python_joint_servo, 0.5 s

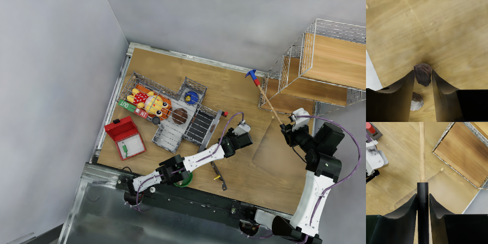R joints -6 94 103 -60 -26 -39, 403 -296 274, 62 37 -69, 62 -77 13, 18. L joints -55 138 117 -43 -15 -27, 341 -122 28, 45 -20 -87, -40 -92 1, 28. Camera 172 93 1117, 19 4 -98, 23 -97 0
right.servo_j([-0.109, 1.635, 1.797, -1.042, -0.459, -0.682])
right.gripper.move(0.018)
left.servo_j([-0.960, 2.401, 2.038, -0.749, -0.259, -0.474])
left.gripper.move(0.028)

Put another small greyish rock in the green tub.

right.gripper.move(0.000)
left.servo_j([-0.966, 2.404, 2.260, -1.050, -0.271, -0.477])
left.gripper.move(0.000)
